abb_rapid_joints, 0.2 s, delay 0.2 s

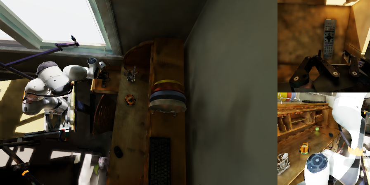R joints -2 42 32 -128 -55 156 -5, 401 304 -39, 0 1 -100, -98 20 0, 66. Camera 739 -320 1270, 3 28 -96, 99 -13 0
MoveAbsJ [-2.2,42.1,31.5,-127.8,-54.7,156.3,-5.1], vmax, fine, tool0;
g_MoveTo 66.1;

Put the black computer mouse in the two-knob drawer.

MoveAbsJ [-23.9,23.0,51.0,-140.1,-35.8,149.9,-24.5], vmax, fine, tool0;
g_MoveTo 65.6;
